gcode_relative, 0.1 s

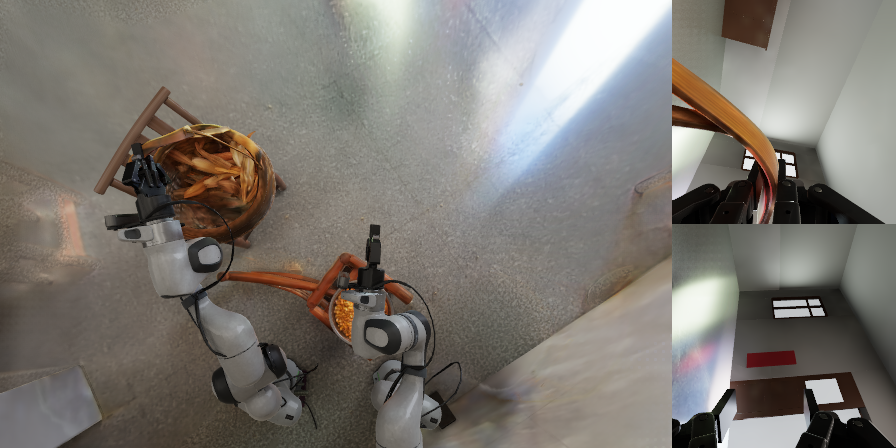R 600 -110 716, 99 -7 11, -12 -3 99, 60. L 756 447 922, 96 24 15, -19 19 96, 15. Camera 494 -27 1722, 11 2 -99, 1 -100 -2

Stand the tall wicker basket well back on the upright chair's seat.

T1 G91 G1 X0.0 Y0.0 Z0.0 A0.0 B0.0 C0.0 S59.8
T2 G91 G1 X0.0 Y0.3 Z0.0 A-0.4 B0.0 C0.0 S55.6
